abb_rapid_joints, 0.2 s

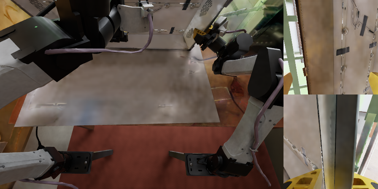R joints -10 133 75 73 -54 -2, 562 -267 176, 70 69 16, 65 -72 24, 20. L joints -41 91 87 -14 -30 79, 420 50 359, 95 -16 -26, -26 1 -96, 93. Camera 69 -16 564, 39 1 -92, 1 -100 0
T_ROB_R: MoveAbsJ [-10.4,133.3,75.0,73.4,-54.1,-2.0], vmax, fine, tool0;
T_ROB_R: g_MoveTo 20.4;
T_ROB_L: MoveAbsJ [-40.7,91.4,87.4,-14.0,-29.7,78.6], vmax, fine, tool0;
T_ROB_L: g_MoveTo 92.7;

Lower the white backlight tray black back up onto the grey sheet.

T_ROB_R: MoveAbsJ [-10.3,133.5,75.1,73.5,-52.7,-1.7], vmax, fine, tool0;
T_ROB_R: g_MoveTo 0.0;
T_ROB_L: MoveAbsJ [-38.9,92.8,90.2,-15.0,-27.5,79.5], vmax, fine, tool0;
T_ROB_L: g_MoveTo 93.3;
